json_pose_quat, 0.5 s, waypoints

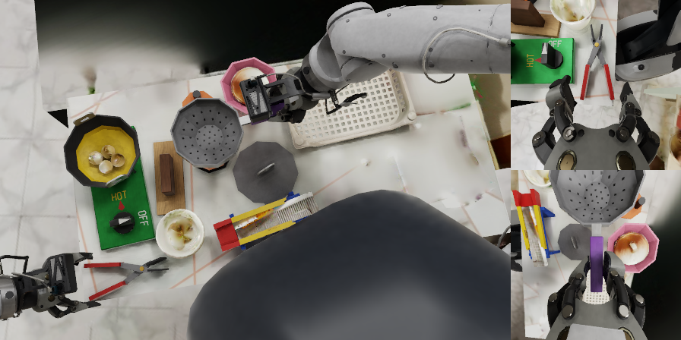R 434 -139 162, 9 54 -84, 99 -16 0, 24. L 308 318 58, -16 -73 -66, -97 22 -1, 83. Camera 181 19 1011, 19 -9 -98, -44 -90 0
{"right": {"position": [0.434, -0.139, 0.162], "rotation": [0.182, -0.729, -0.623, -0.217], "gripper": 0.024}, "left": {"position": [0.308, 0.318, 0.058], "rotation": [0.320, 0.567, -0.714, 0.258], "gripper": 0.083}}

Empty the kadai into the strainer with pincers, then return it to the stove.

{"right": {"position": [0.439, -0.132, 0.154], "rotation": [0.183, -0.727, -0.626, -0.217], "gripper": 0.000}, "left": {"rotation": [0.320, 0.568, -0.713, 0.258], "gripper": 0.084}}
